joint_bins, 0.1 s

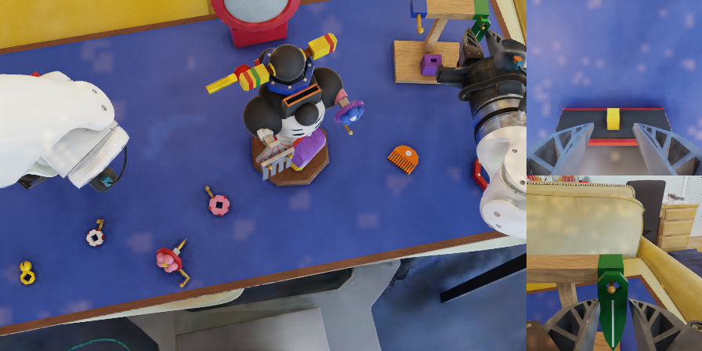R joints -55 -17 5 -106 71 -29 -48, 504 -361 313, 94 -19 -29, -20 -98 0, 22. L joints -21 -52 58 -109 8 28 -48, 442 278 268, 35 30 -88, -65 76 0, 33. Camera 78 31 1036, 34 -5 -94, -15 -99 0

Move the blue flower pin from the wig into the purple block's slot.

128 127 128 130 128 127 128 0 128 128 128 128 128 128 128 108
